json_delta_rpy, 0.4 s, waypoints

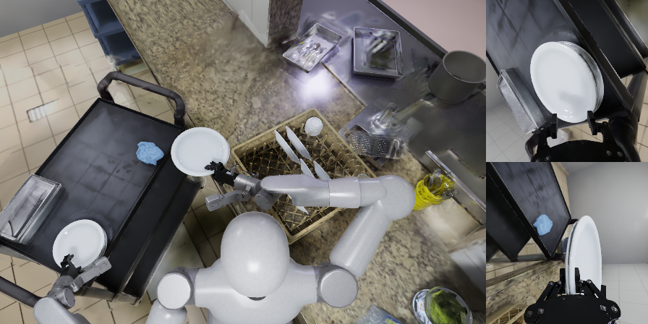R 381 148 371, 51 78 -36, 42 14 89, 12. L 107 657 161, 58 31 -76, -67 -35 -66, 47. Camera -91 37 1308, 47 -1 -88, -2 -100 0

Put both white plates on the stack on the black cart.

{"right": {"position": {"x": -0.1, "y": 4.8, "z": 2.5}, "rotation": {"roll": -0.8, "pitch": -2.7, "yaw": 0.4}, "grip": 0.00}}
